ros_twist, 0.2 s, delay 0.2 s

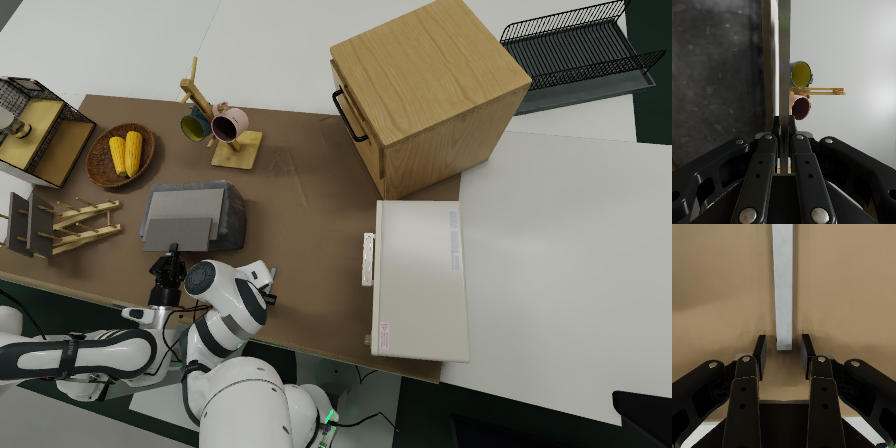R 288 -218 14, 0 0 -100, -5 -100 0, 34. L 368 31 134, 98 18 0, 0 1 100, 9. Camera 255 -583 921, 30 20 -93, 20 -97 -15

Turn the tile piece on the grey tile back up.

right_twist: {linear: {x: 0.003, y: 0.000, z: -0.001}, angular: {x: -0.01, y: -0.01, z: -0.01}}
right_gripper: {position: 0.034}
left_twist: {linear: {x: -0.003, y: 0.000, z: 0.001}, angular: {x: 0.00, y: 0.00, z: 0.00}}
left_gripper: {position: 0.000}
